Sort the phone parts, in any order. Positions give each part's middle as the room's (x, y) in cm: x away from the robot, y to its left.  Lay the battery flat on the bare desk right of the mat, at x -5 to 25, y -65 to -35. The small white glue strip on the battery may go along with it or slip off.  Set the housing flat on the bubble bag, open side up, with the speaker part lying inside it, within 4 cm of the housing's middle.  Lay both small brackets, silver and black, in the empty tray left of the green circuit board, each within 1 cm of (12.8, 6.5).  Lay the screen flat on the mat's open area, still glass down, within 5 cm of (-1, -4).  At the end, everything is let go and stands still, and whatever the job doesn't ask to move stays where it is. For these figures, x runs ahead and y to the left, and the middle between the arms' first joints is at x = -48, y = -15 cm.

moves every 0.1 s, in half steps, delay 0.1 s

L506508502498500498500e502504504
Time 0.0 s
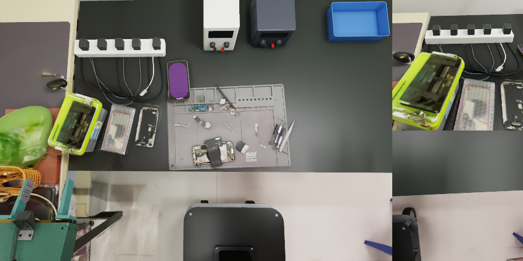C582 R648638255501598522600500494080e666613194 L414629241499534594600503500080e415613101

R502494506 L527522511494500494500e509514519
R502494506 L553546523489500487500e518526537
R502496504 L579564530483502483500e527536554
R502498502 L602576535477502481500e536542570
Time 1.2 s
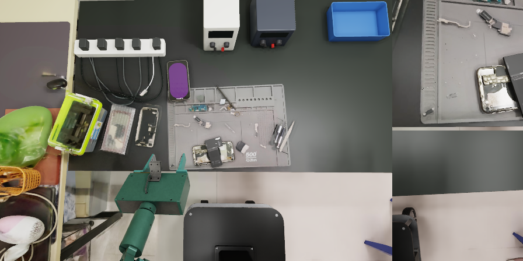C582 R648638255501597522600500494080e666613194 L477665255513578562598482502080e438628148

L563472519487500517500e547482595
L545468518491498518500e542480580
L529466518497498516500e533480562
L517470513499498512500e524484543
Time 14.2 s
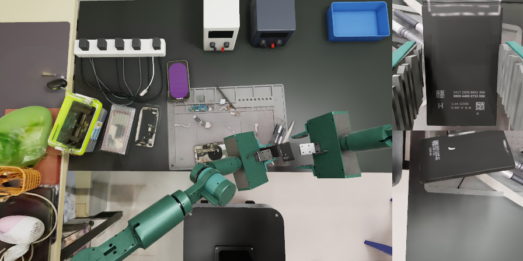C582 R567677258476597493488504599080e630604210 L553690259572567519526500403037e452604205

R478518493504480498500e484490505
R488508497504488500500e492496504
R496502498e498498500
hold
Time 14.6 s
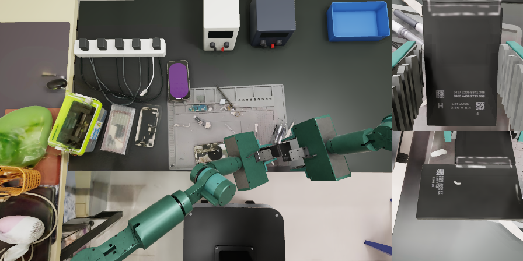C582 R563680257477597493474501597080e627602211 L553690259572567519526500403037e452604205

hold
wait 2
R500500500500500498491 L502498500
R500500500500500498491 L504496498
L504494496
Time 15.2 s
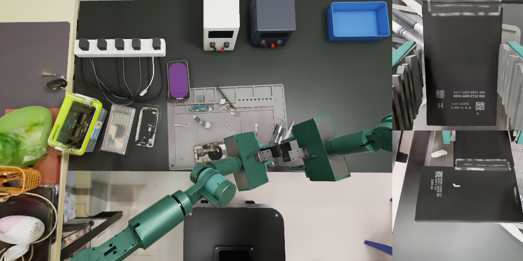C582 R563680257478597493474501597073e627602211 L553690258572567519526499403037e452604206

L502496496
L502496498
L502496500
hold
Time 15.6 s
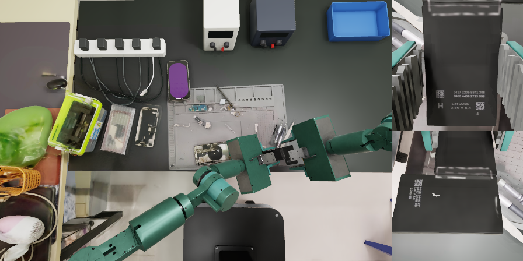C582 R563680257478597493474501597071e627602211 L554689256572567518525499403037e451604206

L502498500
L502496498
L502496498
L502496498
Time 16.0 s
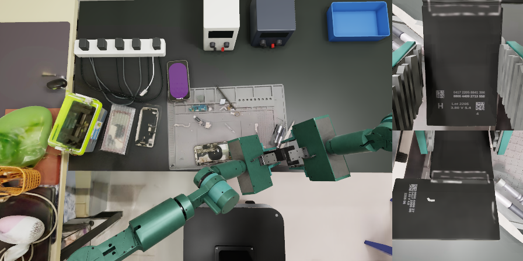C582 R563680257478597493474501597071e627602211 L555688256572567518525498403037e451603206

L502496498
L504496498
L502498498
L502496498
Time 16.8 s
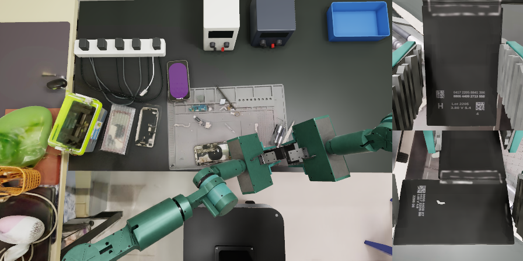C582 R563680257478597493474501597057e627602211 L555687257572566519526499404037e449603207

R500502500500500500488
R500500500500500500488
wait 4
L500500500500500500540
L500500500500500500540
L500502500500498500535
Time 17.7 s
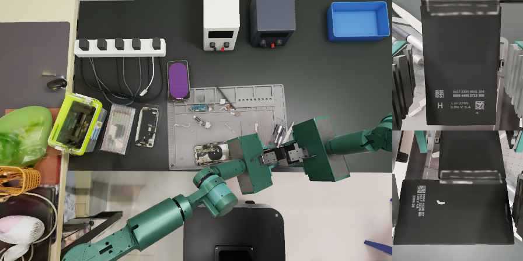C582 R563680257478597493474501597057e627602211 L555687257572567519526499403051e449603207

L500500500500498500523
L500500502500500500512
hold
hold
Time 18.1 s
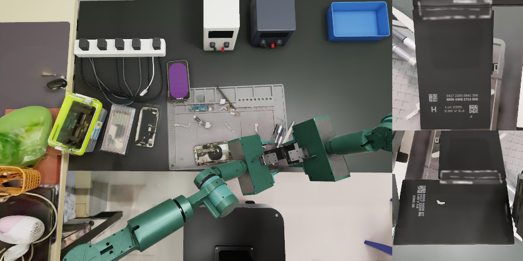C582 R563680257478597493474501597057e627602211 L555687256572567519525500403080e450603207

hold
hold
L494492502
L490486503
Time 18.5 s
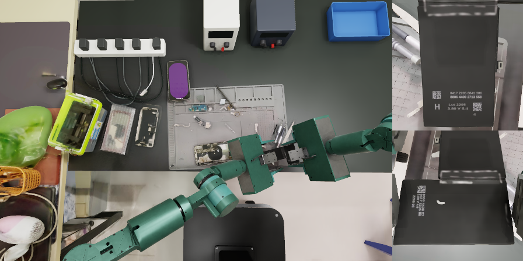C582 R563680257478597493474501597057e627602211 L555687256572567518526499403080e449603208

L488484505
L488484505
L488484505
L486484505
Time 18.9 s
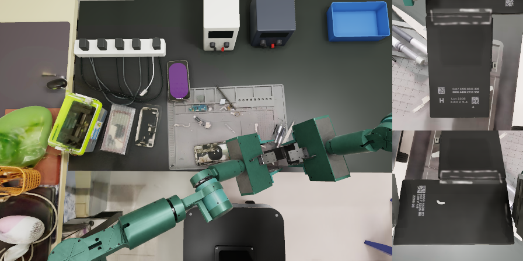C582 R563680257478597493474501597057e627602211 L554683256572566518525499403080e444602210

L486484505
L488484505
L494492506
hold
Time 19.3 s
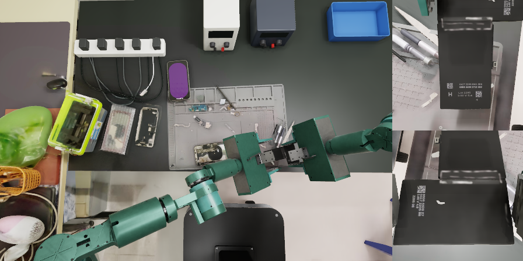C582 R563680257478597493474501597057e627602211 L551680257573566518525499403080e440602212

hold
hold
hold
R508506504498510504490e508510492
R535520514496538508490e530536470
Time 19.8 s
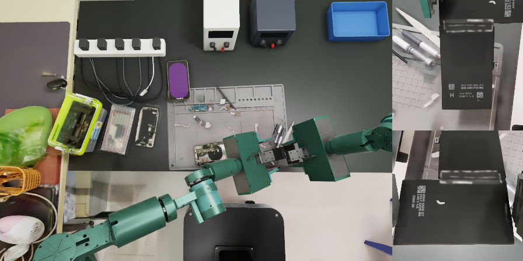C582 R563680257477597493476501597057e628603210 L551679257573566518525499403080e440602212

R579534528495570510490e553560443
R632546539498588508490e570572422
R670546541502592504490e575566414
R673536529502578500490e566550423
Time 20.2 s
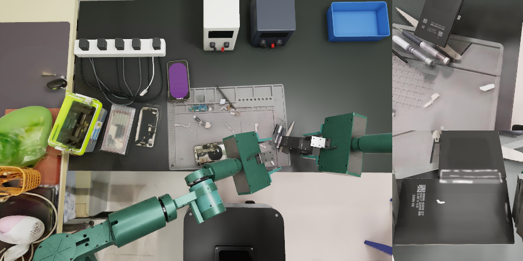C582 R582687264470595507530502595057e638614199 L551679257573566518525499403080e440602212

R621522514502548498490e543528450
R548508503502518498490e517510481
R506500500
hold
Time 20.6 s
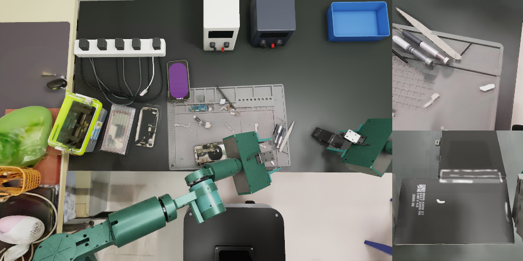C582 R604691267476596517557500582057e647620189 L551679257573566518525499403080e440602212

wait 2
R500512500507500510490
R500522502515500523490
R498526498517500525490
R500526498517502525490
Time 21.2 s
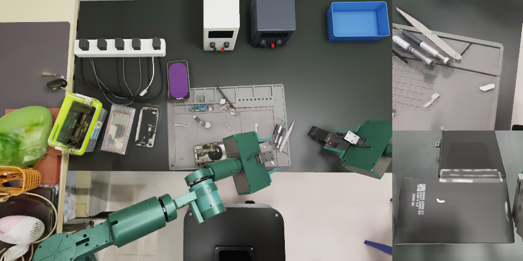C582 R602693268465590524557500582057e649622183 L551679257573566518525499403080e440602212

R500526498517502525490
R500526498517502525490
R500524498515500525490
R500522498513500523490
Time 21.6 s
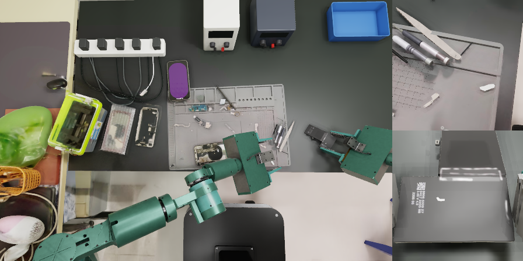C582 R601698268448578535556500583057e652625174 L551679257573566518525499403080e440602212

R500516500509502515490
R500510500506502508490
R498506500
hold
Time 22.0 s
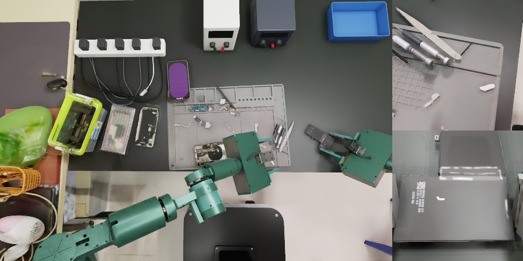C582 R602702268441570540557500582057e652626171 L551679257573566518525499403080e440602212

R500502500500502500516
R500502500500500500516
R500500500500500500509
R500500500500500500500
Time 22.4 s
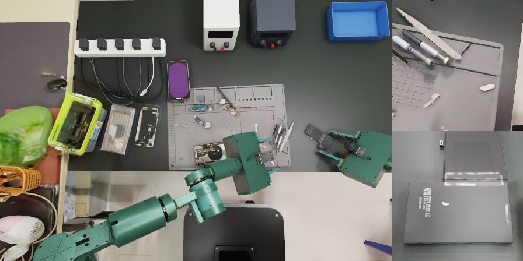C582 R602701267441570540556500583071e652626171 L551679257573566518525499403080e440602212

R500500494
R502500494
hold
hold
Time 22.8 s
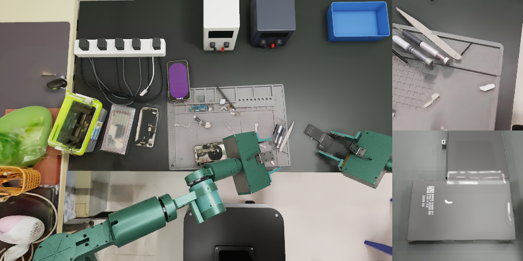C582 R602701267441570540557501582071e652626170 L551679257573566518525499403080e440602212

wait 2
R500490498
R500480500
R500480500496500494500
R502480498491500487500
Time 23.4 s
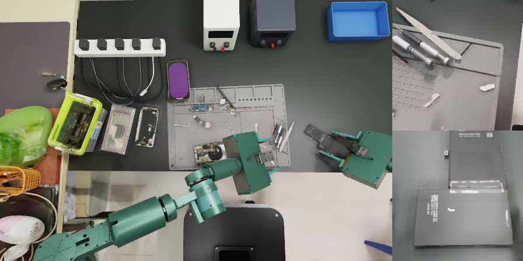C582 R602699267441571540557501582071e653626170 L551679257573566518525499403080e440602212

R502478498491500483500
R502478500491500481500
R502478502489500481500
R502476502489500481500
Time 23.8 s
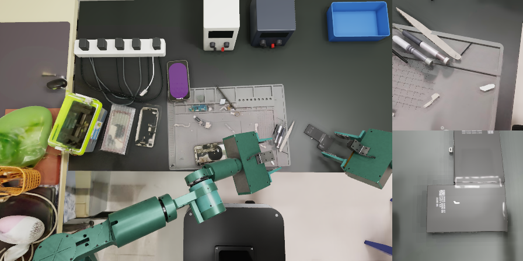C582 R602695266451580534558501582071e654625173 L551679257573566518525499403080e440602212

R500476500489498483500
R502478500489498483500
R502486502495500490500
R500496502
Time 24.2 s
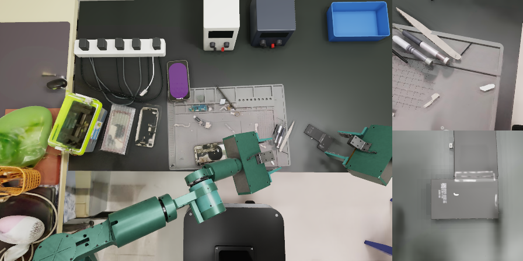C582 R602690266461588527557501582071e653624179 L551679257573566518525499403080e440602212

hold
hold
hold
L480510497498500504500e488502501
L426536492495502516500e456504504
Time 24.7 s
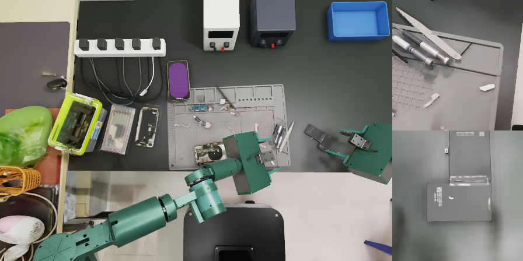C582 R602689267462588527557500582071e652623180 L551680257572567518525499403080e438602212

L358560489492506530500e416506504
L301572482490506540500e386504500
L267568476490504544500e370496493
L255554473492506546500e368490487
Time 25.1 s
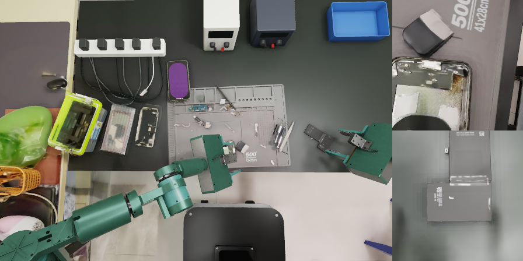C582 R602689267462588527557500582071e652623180 L517692254555583511521499402080e420602212

L271534470492504544500e383484482
L315514474494502534500e407482481
L387504486497502520500e443488485
L458502496500500508500e480496495
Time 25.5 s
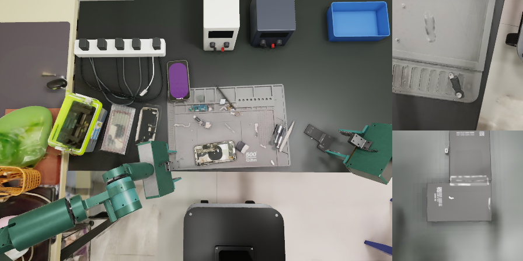C582 R602689267462588527557500582071e652623180 L473699248529596505519499402080e398599209

L494500498
hold
hold
hold
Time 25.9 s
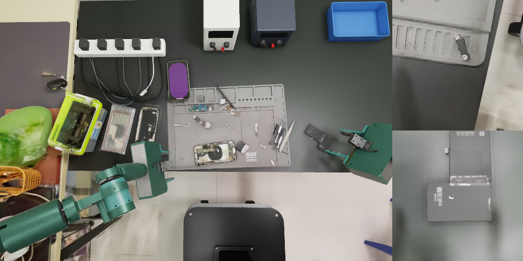C582 R602689267462588527557500582071e652623180 L470699248527596505519500402080e396599209

hold
L500504500500500500460
L500508498500500500460
L498508498500500500460
L498508498500500500461
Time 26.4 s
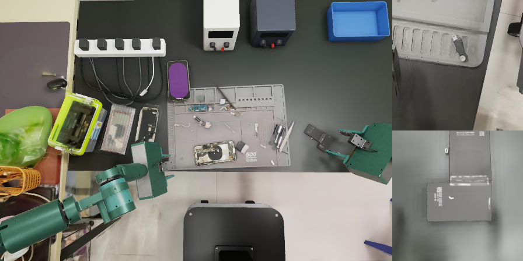C582 R602689267462588527557500582071e652623180 L470700248528596505519499402053e396599208

L500508498500500500472
L500508498500500500484
L500508500500500500494
L500508500
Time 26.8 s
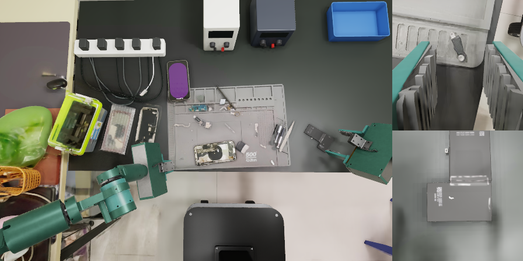C582 R602689267462588527557500582071e652623180 L470701247527596505519500402023e396600208

L500506498
hold
hold
hold
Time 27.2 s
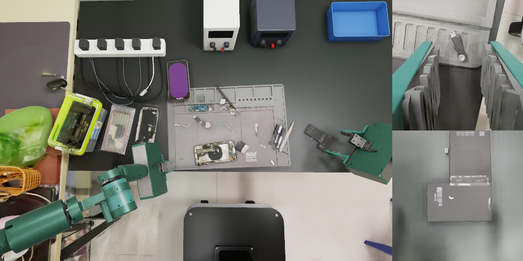C582 R602689267462588527557500582071e652623180 L470702247527596505519500402021e396600208

hold
L500504500
L500506500
L500504500
L500502500
L500502500
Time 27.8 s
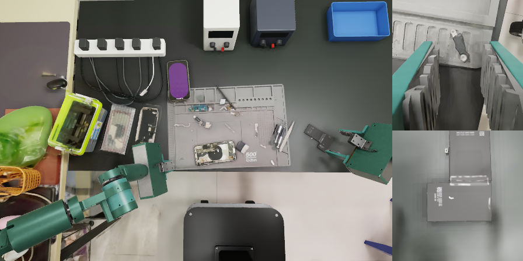C582 R602689267462588527557500582071e652623180 L470703247527596505519500402021e397600208

L500502500
L500504500
hold
hold
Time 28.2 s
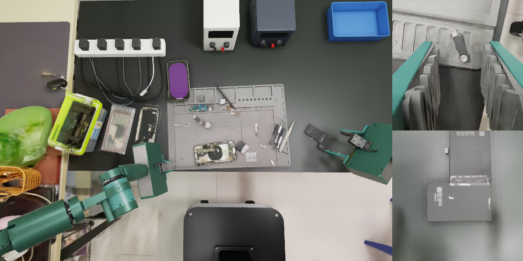C582 R602689267462588527557500582071e652623180 L470704248527596505519500402021e397600208

hold
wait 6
L500500500500500500485
L500500500500500500485
L500500500500500500493
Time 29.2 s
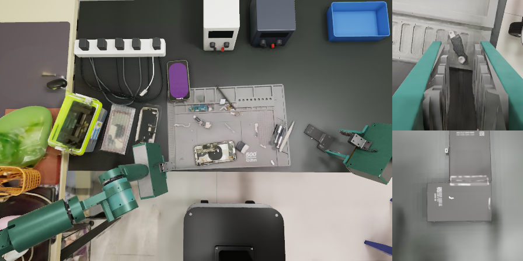C582 R602689267462588527557500582071e652623180 L470704247528596505519499402009e397600208

hold
hold
hold
L500492500500500500506
L500482500
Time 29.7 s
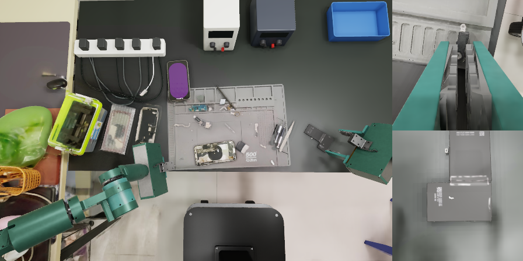C582 R602689267462588527557500582071e652623180 L470704247528596505519499402005e397600208

L500478500
L500478502
L500478500
L500478500
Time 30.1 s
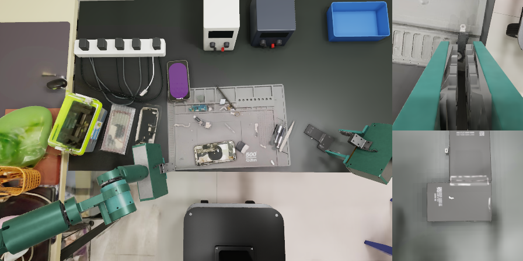C582 R602689267462588527557500582071e652623180 L471699246528596504518499402005e396599208

L500488502
hold
hold
hold
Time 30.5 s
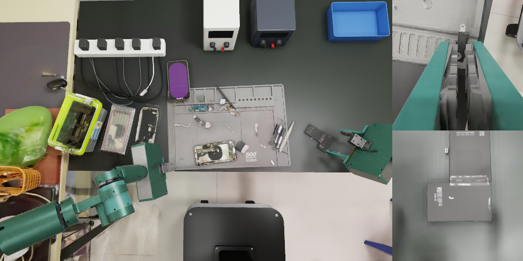C582 R602689267462588527557500582071e652623180 L471697247528596505518499402005e395598209

L503500510500496500500e506502502
L510502537502484500500e520504507
L518502571506470498500e538508510
L525502595508460498500e555512513
L528500610506450496500e569512516
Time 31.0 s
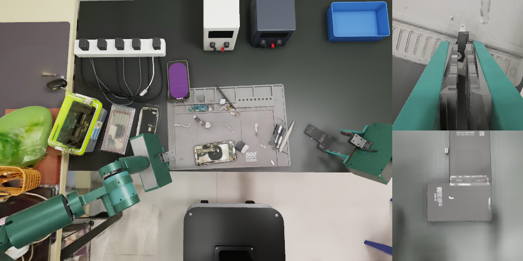C582 R602689267462588527557500582071e652623180 L472698258526596512535502406005e400599210

L530498612506444494500e579510516
L526496606506442494500e585508513
L523496593504442492500e586506511
L518498577502446492500e584502506
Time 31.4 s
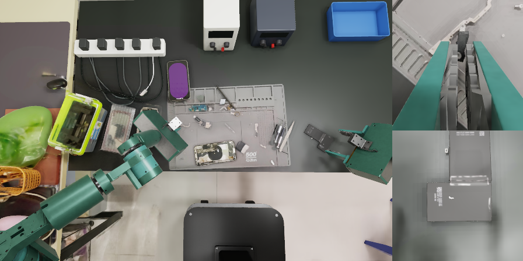C582 R602689267462588527557500582071e652623180 L477698282521594526572503431005e417601213

L515500559502452494500e578498504
L512500543500458494500e566496501
L507500526500470496500e548496499
L505500512500482498500e526498499
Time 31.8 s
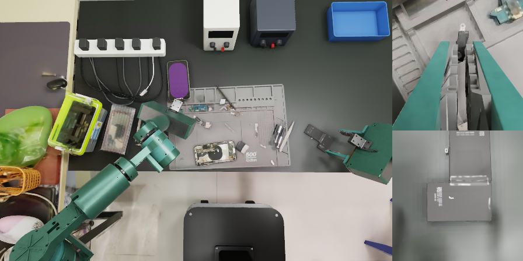C582 R602689267462588527557500582071e652623180 L478698293514593533592500461005e431601214

L504500504e510500499
hold
hold
hold
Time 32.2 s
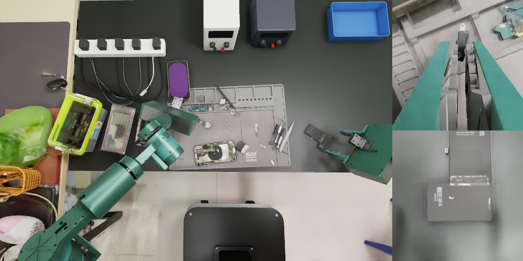C582 R602689267462588527557500582071e652623180 L479698295513593534594499466005e435601214

hold
L500504500
L500506500
L502508502
L502508502
L502508500
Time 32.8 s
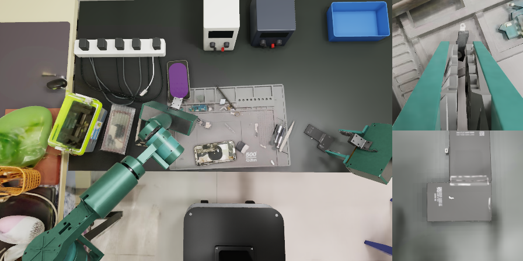C582 R602689267462588527557500582071e652623180 L479700295513593534594500466005e437601213

L500508500
L500508500
L502508500
L502504498
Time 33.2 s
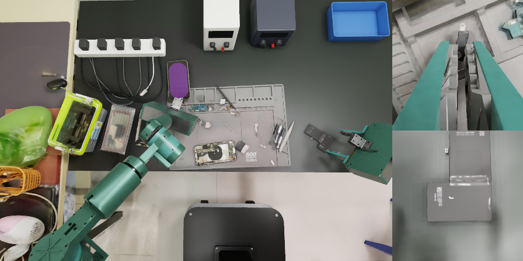C582 R602689267462588527557500582071e652623180 L479701295513593534594500466005e439601213

hold
hold
hold
hold
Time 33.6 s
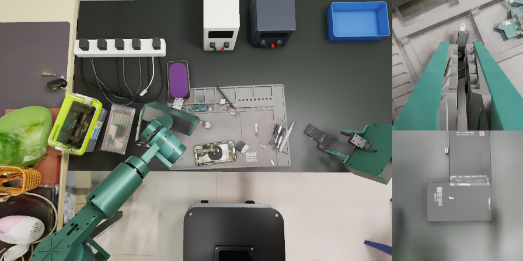C582 R602689267462588527557500582071e652623180 L479701295513593534594499466005e440601213

L498502500
hold
L498502500
L496504500
L498502498500502500514
L500500500500502500507
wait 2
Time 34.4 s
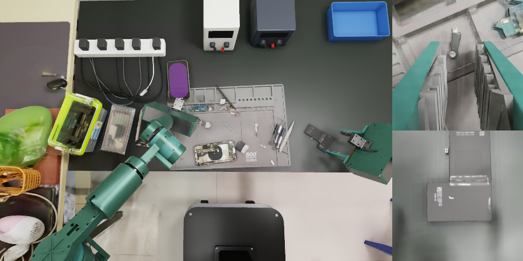C582 R602689267462588527557500582071e652623180 L480702295514593534594499465013e440601213

hold
hold
hold
L500492500500500500540
L500482500500500500540
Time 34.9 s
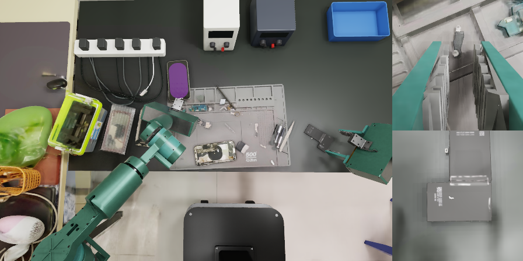C582 R602689267462588527557500582071e652623180 L480702295514593534594499465017e439601213

L498480500500500500540
L498480500500500500540
L498478500500500500535
L498478500500500500524
